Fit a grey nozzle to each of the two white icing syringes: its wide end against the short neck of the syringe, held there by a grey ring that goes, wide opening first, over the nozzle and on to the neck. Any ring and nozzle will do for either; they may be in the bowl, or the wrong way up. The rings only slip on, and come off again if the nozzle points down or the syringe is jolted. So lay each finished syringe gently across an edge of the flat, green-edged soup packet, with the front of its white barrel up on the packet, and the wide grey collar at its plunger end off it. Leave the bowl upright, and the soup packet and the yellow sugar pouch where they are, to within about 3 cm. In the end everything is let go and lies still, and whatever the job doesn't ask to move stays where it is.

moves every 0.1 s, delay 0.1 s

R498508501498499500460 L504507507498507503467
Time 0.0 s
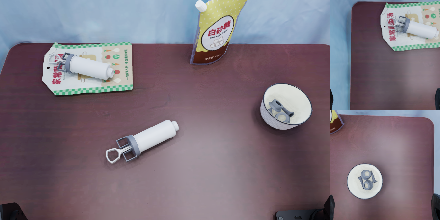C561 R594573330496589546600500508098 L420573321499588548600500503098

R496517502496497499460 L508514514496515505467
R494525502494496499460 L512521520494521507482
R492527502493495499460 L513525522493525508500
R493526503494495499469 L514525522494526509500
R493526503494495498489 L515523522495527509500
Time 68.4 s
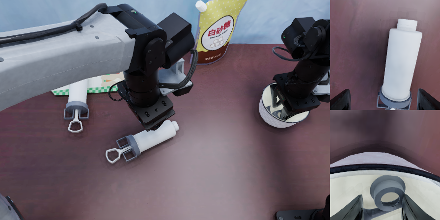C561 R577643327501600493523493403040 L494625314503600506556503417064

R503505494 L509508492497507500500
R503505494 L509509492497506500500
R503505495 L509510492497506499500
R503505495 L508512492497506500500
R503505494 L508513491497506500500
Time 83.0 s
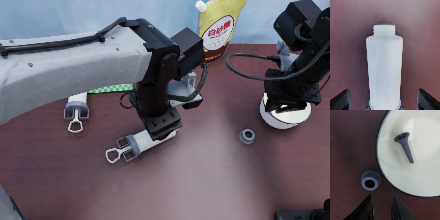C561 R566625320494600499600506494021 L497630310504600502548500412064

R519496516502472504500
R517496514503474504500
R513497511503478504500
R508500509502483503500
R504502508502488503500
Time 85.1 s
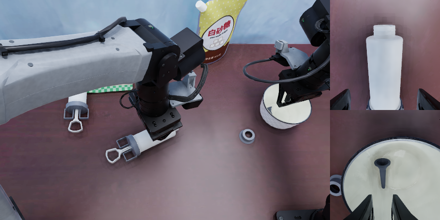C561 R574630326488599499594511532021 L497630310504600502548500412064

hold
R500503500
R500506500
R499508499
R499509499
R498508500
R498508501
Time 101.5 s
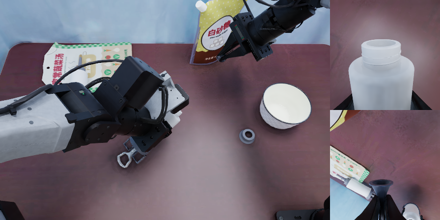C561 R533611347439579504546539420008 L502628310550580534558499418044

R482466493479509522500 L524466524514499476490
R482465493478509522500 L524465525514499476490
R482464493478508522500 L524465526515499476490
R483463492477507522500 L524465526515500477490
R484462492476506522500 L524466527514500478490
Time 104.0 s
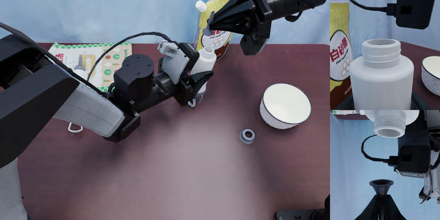C561 R522586343406530485515499401008 L526615342584504555555496416044

L498472508513501488490
L497472504511501491490
L498473502509501493490
L498474502509501493490
L497475502509501493490
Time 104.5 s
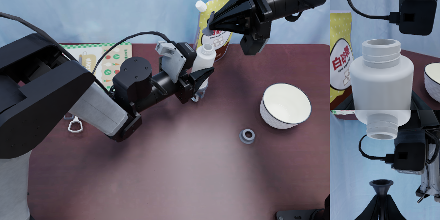C561 R522586343406530485515499401008 L526614344584498554554497416044

L497475502508501493490
L498478502507500494490
L499483502506500496490
L500489500504500497490
L499494500
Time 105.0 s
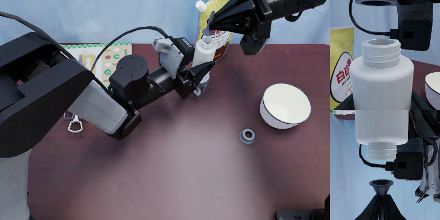C561 R522586343406530485515499401008 L526608345584490553554499416044

L499498500
hold
L500502500
L500502500
L500502500
hold
L500502500
L500502500
L500502500
L500502500
L500502500
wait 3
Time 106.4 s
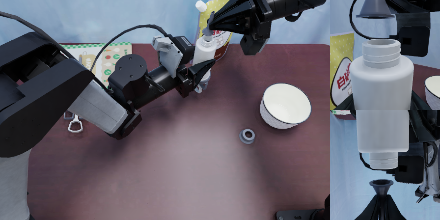C561 R522586343406530485515499401008 L526607345584489553554500416044

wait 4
R501503500
R501506499
R501507499
R501509498
R501508499
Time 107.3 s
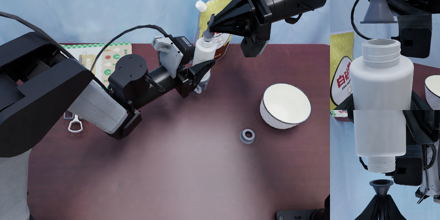C561 R523587343406530485515497401008 L526608345584489553554500416044

R501507500
R501503500503499501500
R500501501503499501500
R500501500503499501500
hold
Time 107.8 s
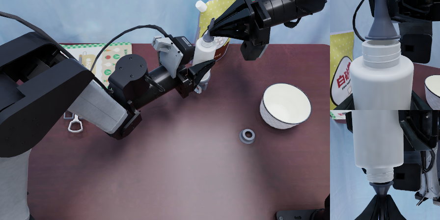C561 R523589343406531485515498401008 L526608345584489553554500416044

hold
R500501500
R500502500
R500502500501500501516
R500502500500500501516
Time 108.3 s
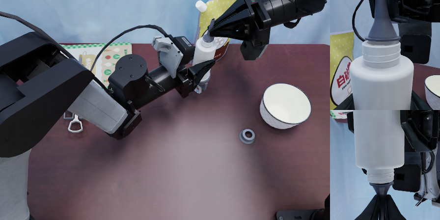C561 R523590343406531485516499401012 L526608345584489553554500416044

R499500501500500501510
R499498501
R499497500
R499498500
R514501501500500498512
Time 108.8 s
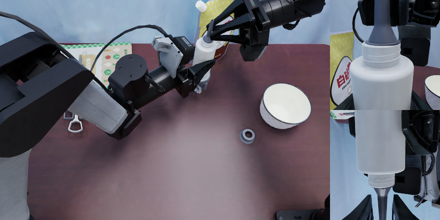C561 R523590343406530485515500401022 L526608345584489553554500416044

R529505502501499495512
R529505502500499494507
R527514492501496487513
R522523480501492481513
R520530475502490476507
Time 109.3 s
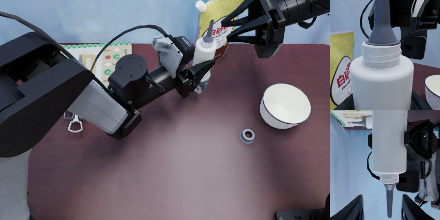C561 R533593345409538486515501401046 L526608345584490553554500416044

R521534475502489473500
R522535475502488471500
R524535475502488470500
R525533474501488470500
R526531473501487470500
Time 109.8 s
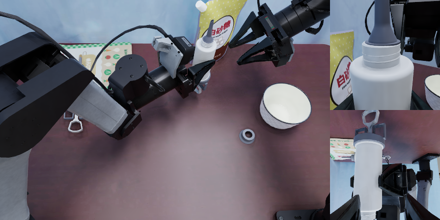C561 R541607338428566478528498404046 L526608344584490553554500416044

R526526472502486470500
R527522472502486470500
R526518470503485470500
R526515471503485471500
R524512471504485471500
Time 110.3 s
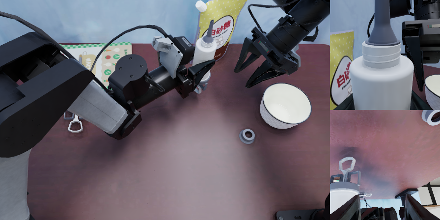C561 R547617331457585471541490409046 L526608344584490553554500416044

R524511472504485471500
R522510473505486471500
R522509476507487471500
R520507479510488471500
R518506483512488471500
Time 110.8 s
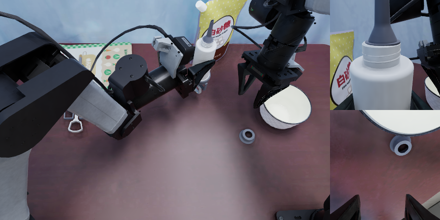C561 R551624320490595469553479418046 L526608344584490553554500416044

R515505486514489472500
R514504488516489473500
R513503489519490475500
R511502490522490477500
R509500493524491479500
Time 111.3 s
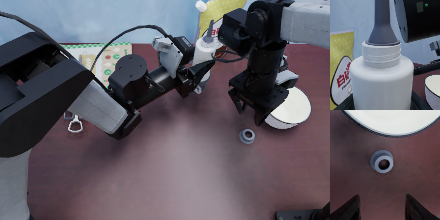C561 R551629312520597485562476425046 L526608344584490553554500416044

R507498495526491480500
R506497498528492483500
R505495499530491485500
R505494502531492488500
R503493504532492490500
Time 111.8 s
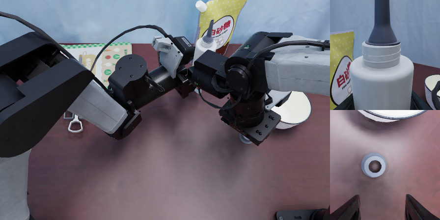C561 R551631306535593511569482430046 L526608344584490553554500416044

R504491508526495493500
R505493512521497495500
R506494514517499497500
R507496512515498497500
R507497510514498497500
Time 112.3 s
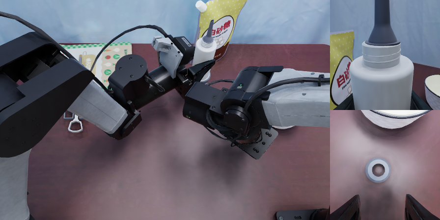C561 R551634306538588529572491431046 L526608344584490553554500416044

R505497510514497498500
R504496509513497498500
R503493509512498498500
R502490509510498498500
R502489508509499498500
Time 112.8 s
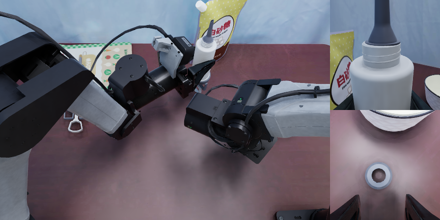C561 R551636307538585536574496432046 L526608344584490553554500416044

R504489507508499498500
R504489506508499498500
R505489506507499498500
R504490505506499498500
R504493504504500497500
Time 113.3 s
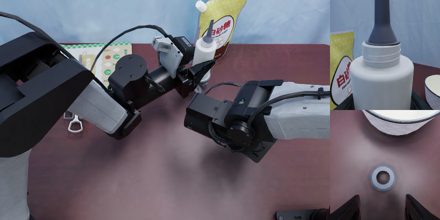C561 R551634308537583541574500433046 L526608344584490553554500416044

R504497501502500497500
R503498500
R503499499
R502500499
hold
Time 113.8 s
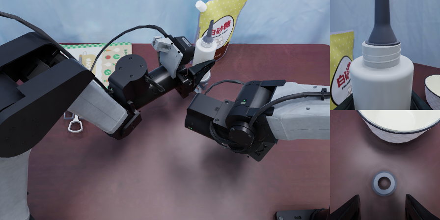C561 R552633309539582542574499433046 L526608344584490553554500416044

hold
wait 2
R502510503
R504517506
R505523507
R503519507
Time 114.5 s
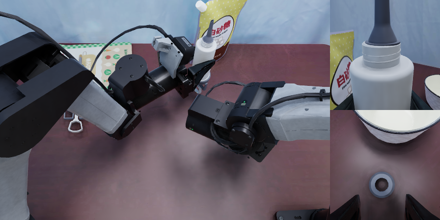C561 R554636309540582541574498432046 L526608344584490553554500416044

R500517507
R498515508501499503500
R500516507
R501515507
R500514507
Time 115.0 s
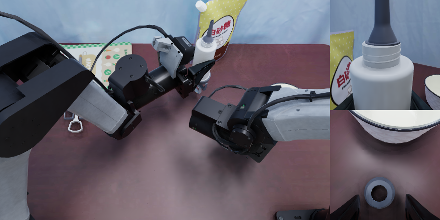C561 R555641310540582541574498432046 L526608344584490553554500416044

R500513506
R500513506
R500511505
R499509505
R499507504
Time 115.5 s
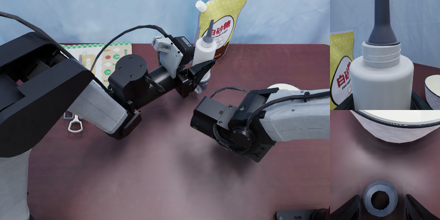C561 R556644311539582541574499432046 L526608344584490553554500416044

R499505503
R500505503
R500505502
R500505502
R500504501
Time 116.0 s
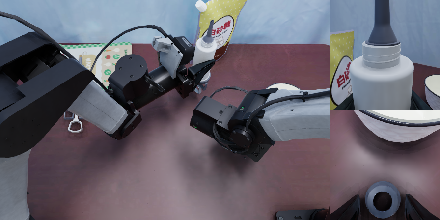C561 R555644312539582541574499433046 L526608344584490553554500416044

R500502501
hold
hold
hold
hold
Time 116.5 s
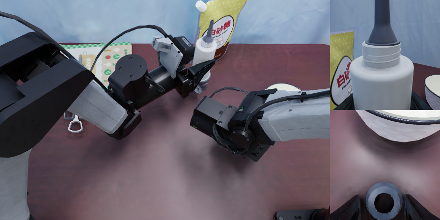C561 R555645312538582542574500433046 L526608344584490553554500416044

R501500500500500500472
R501500500500500500472
R501500500500500500484
R500500500500500500488
R500500500500500500488
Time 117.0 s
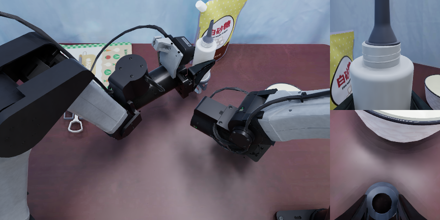C561 R555645312538582542574499433031 L526608344584490553554500416044

R500500500500500500488
R497481504498498500490
R493463507497496501490
R488443514494492503490
R484432517492487506490
R490430515489483505490
R494432511487479504490
